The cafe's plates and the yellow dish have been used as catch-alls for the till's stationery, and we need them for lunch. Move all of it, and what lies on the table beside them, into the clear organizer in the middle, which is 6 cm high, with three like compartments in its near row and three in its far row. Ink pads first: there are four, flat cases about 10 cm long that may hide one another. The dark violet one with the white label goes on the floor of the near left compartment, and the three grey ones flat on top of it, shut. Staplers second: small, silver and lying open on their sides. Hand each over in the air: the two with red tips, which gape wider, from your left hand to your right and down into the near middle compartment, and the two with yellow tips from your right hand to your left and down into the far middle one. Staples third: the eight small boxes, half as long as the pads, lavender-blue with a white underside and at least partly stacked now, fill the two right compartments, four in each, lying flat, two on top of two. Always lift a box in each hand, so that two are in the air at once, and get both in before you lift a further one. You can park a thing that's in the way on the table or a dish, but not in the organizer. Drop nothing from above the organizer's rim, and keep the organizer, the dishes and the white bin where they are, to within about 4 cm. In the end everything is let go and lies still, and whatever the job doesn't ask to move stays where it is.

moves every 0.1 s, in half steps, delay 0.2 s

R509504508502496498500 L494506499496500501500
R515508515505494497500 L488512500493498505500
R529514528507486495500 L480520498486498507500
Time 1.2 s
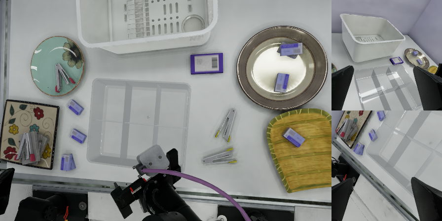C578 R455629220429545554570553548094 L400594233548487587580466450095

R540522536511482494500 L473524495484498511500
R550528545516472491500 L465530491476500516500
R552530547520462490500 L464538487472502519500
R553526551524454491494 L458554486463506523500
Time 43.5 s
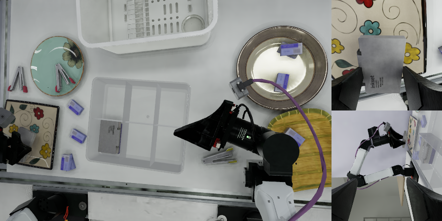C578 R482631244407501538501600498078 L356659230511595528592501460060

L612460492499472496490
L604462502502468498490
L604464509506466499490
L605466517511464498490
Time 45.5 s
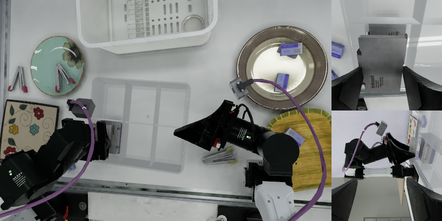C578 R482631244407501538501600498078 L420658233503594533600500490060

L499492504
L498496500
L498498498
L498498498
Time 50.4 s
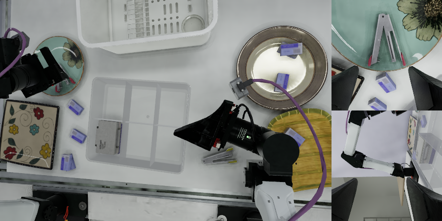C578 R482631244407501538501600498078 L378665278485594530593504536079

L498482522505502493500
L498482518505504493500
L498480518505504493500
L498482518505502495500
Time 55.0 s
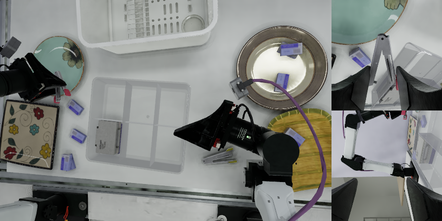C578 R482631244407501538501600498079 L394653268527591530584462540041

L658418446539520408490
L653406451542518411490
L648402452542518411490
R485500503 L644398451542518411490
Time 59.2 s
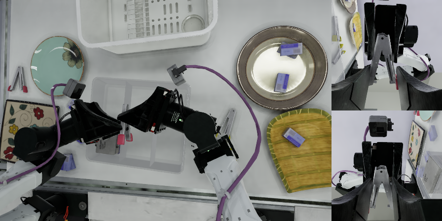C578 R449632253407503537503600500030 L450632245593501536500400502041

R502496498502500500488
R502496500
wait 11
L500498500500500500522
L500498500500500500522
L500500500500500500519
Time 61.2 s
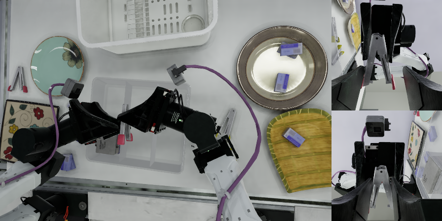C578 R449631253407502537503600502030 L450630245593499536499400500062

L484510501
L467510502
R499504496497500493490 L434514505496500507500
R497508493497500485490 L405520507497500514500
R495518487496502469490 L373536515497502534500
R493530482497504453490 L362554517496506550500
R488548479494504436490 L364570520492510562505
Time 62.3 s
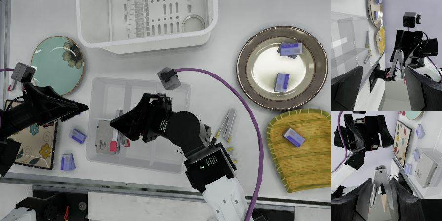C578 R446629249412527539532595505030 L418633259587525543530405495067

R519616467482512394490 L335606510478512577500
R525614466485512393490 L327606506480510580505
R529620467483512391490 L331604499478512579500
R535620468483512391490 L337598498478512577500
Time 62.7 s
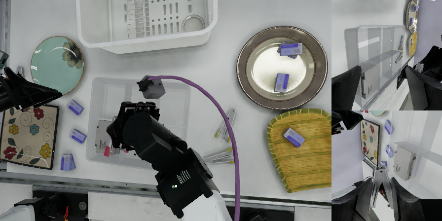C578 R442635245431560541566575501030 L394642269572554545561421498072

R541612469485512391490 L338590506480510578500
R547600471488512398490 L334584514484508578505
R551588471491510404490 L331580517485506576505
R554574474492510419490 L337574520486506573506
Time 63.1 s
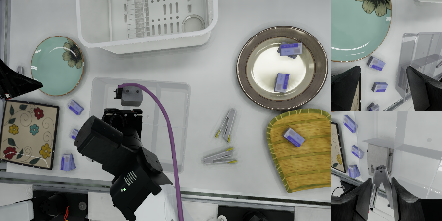C578 R440644241459583539589545497030 L373651274551576542583445499074

R553562478493510431490 L343570522486504569500
R551550482495510444490 L367562514486504558500
R544542484496508450490 L385552512490502549500
R537536487496508460490 L408540512492502539500
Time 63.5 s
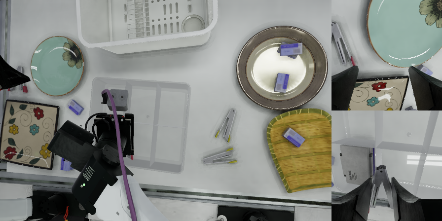C578 R441652239489592538599514495030 L348661280519590538598479499080

R535530489496506469490 L422532513496502532500
R535528489495506475490 L445524507496500522500
R531524490496504479490 L465520503497500514500
R526524493498504481490 L478516498496500507500
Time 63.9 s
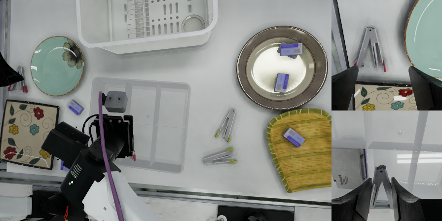C578 R443653238498593537600505493030 L338664282504593537600496499080

R524524494498502481490 L484514497
R520522494497502483490 L487516495
R516518493496500487490 L489516494
R509508496499500494490 L491514494
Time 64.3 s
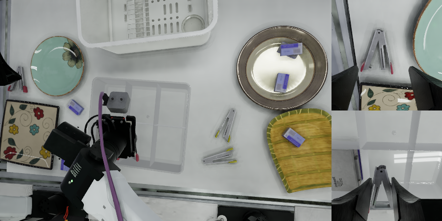C578 R445655238503593537600500492030 L336664283502593537600499498080

R504498499 L493512496
L496506497
hold
hold
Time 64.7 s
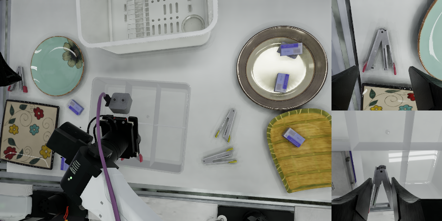C578 R446657237507593536600496492030 L335666282501593536600499499080

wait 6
R498512500 L500512500498502500500
R498528500 L498526498496504501500
R498556500 L495546495494508501500
R495574503 L493566495491512502500
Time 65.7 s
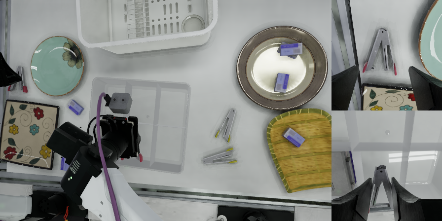C578 R446658237507593536600496492030 L334667282501594535600499498080

R493582505 L493566493489510502500
R488584508501502504490 L496562487489510502500
R486576509 L499546485492506500500
R488570510 L501530486494504501500
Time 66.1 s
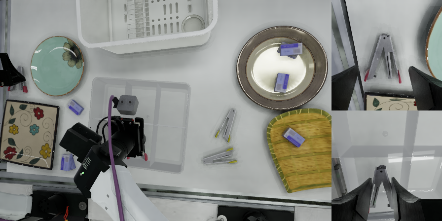C578 R447666236507593536600496492030 L333672283502594533600500494080

R490552508 L503522486
R495536505 L503522484
R497528504 L503522484
R502526500 L505522483494500499500
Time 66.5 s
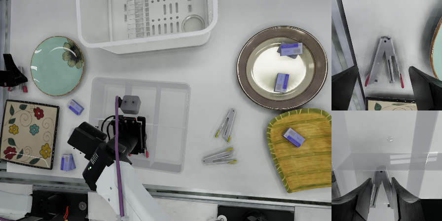C578 R445673237505593537600498492030 L333674283502595533600501492080

R504526499497502495521 L505520485494500499460
R504526499497502495521 L502514488496500499460
R507524497497502495518 L501506496498500500461
R504518499 L500502500500500500488
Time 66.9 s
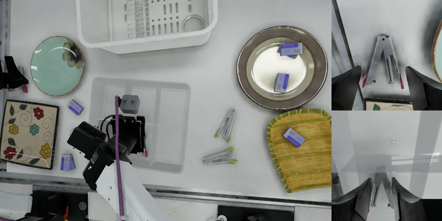C578 R445673238504593538600499492040 L333677281502595531600501492056

R502510500 L500502500500500500490
L500502500500500500490
L500502500500500500490
hold
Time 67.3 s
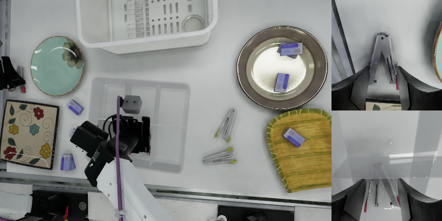C578 R446676237507593536600496491050 L333677281502595530600501492042

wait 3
L500484500
L500468498
L513430495499500494490
L524394491500500490490
R498480502 L572376478500498471490
R498462502 L616368468505496456490
R498416500 L661376449504496440490
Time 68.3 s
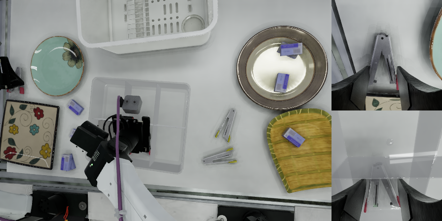C578 R446676237507593536600496491050 L334672280505596528600498492042

R500376500 L685382441505494432490
R516354503499498516500 L705400435503496423490
R538348504500496533500 L709412434500496418490
R559372502498494549500 L706414437498494418490
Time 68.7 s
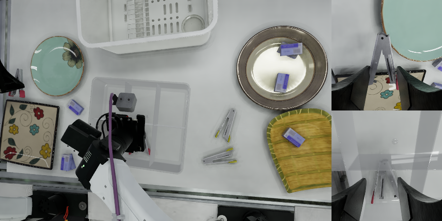C578 R442666239504593538600499491050 L354660273527592530596474494042

R564394507500492561500 L702408440500492418490
R551422510502488574500 L700402446502492417490
R532436513504484582500 L697396452506492418490
R521432518508480593505 L690394458508492418490
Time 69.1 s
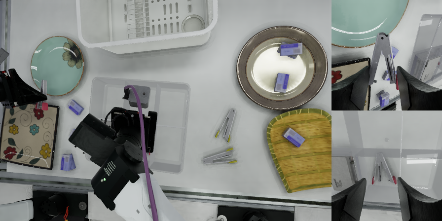C578 R453652242487591538597520486050 L377656264552581527584446499042

R516420524513480600505 L683396463508492418490
R511408525518478604505 L672396467510494420490
R510400522522476606500 L663394471509494422490
R501398516524474607500 L658390474511496423490
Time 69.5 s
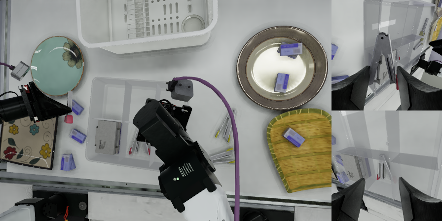C578 R465648247452578540579558482054 L407650253576558530560420504042

R498396512526472607500 L658384474511496423490
R479398504526474603500 L653382478513496423490
R466400497527474599500 L647378480515494425490
R455414491526476585500 L626386494517492434490
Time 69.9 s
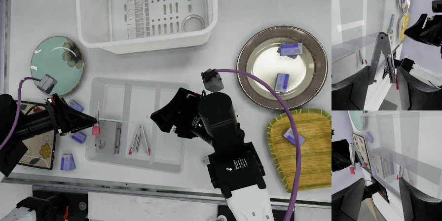C578 R470642253423547544545588484055 L429646246588535531534406508042

R454422487524478572500 L607402503514492442490
R464422487526482554500 L573416513514490452490
R469424482528484542500 L546422515514490462490
R478432477525486527500 L524428513516492473490
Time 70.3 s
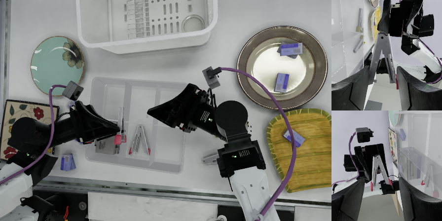C578 R465640255412518543513598487055 L447640243594514532512401508042

R487450475521488518500 L515438507514496480490
R491466476515488509500 L509452504511498486490
R493476476511488504500 L511462498510500490490
R493484476510488502500 L511466498508502491490
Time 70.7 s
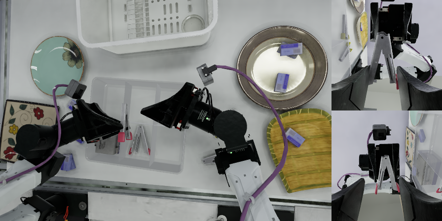C578 R463634255410506543503600494055 L448636245593506536504400506042

R492486478508490502500 L511470496508502491490
R494488480508492502500 L509474496507502493490
R495490485506494501500 L506478499507502495490
R498492489 L504484503
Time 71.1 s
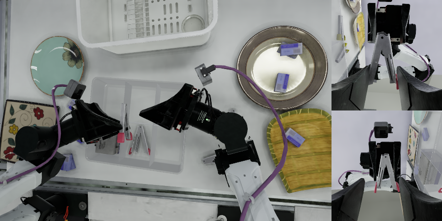C578 R463633254409503541502600496055 L449634245593503536502400504042

R501492496 L501488504
R502492498 L501488504
R502494500 L501490504
L502492502
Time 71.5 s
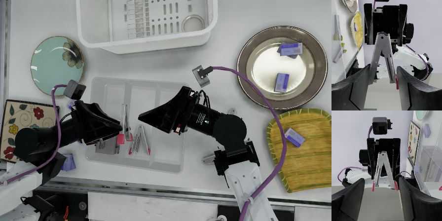C578 R462632252408502538502600498055 L450632244593501536500400502042

L500496500
hold
hold
hold
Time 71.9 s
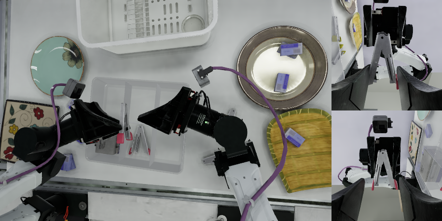C578 R462631252408502538501600498055 L450632245593500536500400502042

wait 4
R485502505500498500505
R468502506502494500505
R442500507504490501500
R422498511506490501500
R430496515506494501500
R444494517506500499500
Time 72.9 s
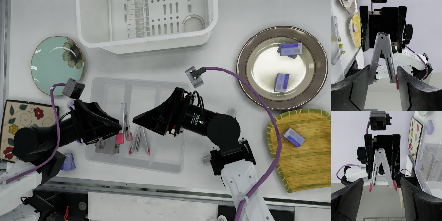C578 R456632251406502533502600498059 L450631245593500536500400501042

R470494518504506499500
R484496521504506499500
R490502518
R493502517
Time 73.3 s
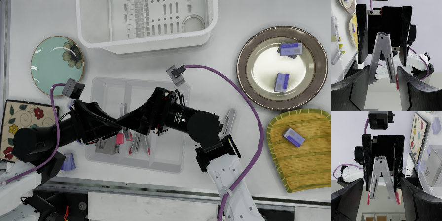C578 R450631251405501531501600500059 L450631245593500536500400501042

R493502515
R493502515
R493504513500502500460
R495506507498502500460
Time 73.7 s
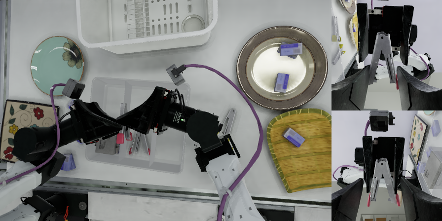C578 R450631251405501532501600501059 L450631245593500536500400501042

R498506502498500500469
R498500500500500500489
R498500500500500500489
R498500500500500500489
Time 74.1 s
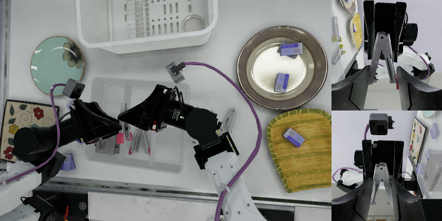C578 R449631253406501533502600501030 L450631245593501536500400502042

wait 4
L500500500500500500522
L500500500500500500522
L500500500500500500519
R504496501
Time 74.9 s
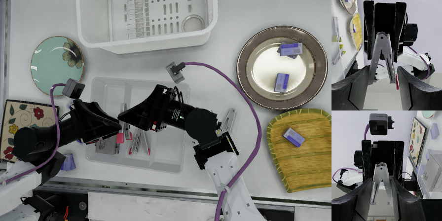C578 R448632252406502533502600500030 L450631245593501536500400502061

R507494504
R505494503
R505494503
R504494501 L486500499
R502494500 L473500501
R501498496501500494490 L447500500
R499502494501502486490 L423504499
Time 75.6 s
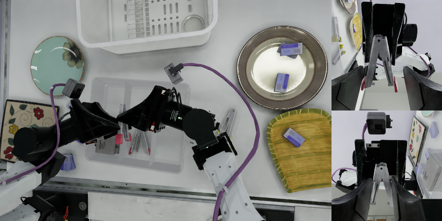C578 R448632252405502533502600500030 L450631245593500536500400501063

R497510485502502470490 L409512494496502501493
R496512479503504456490 L409514488496504501493
R493522474504508440490 L424516483494508501491
R490542467501508425490 L434514481494508501495
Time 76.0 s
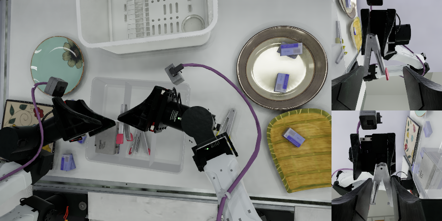C578 R449633252406509534510600500030 L439629247592499539499400499059

R491568462495510413490 L453512478494510501495
R502588462491512404490 L465512479494508501500
R512598462489514400490 L481514482494508501500
R520596461490514398490 L489516484492506500500
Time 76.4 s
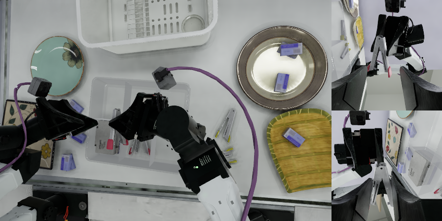C578 R444632248415537538542591504030 L428629247593499538499400498051

R526590462494514399490 L495518487492504500500
R527592467494516399490 L494518491492502500500
R533598466492516396490 L493518493492500500500
R539596467492518396490 L493518495492500500500
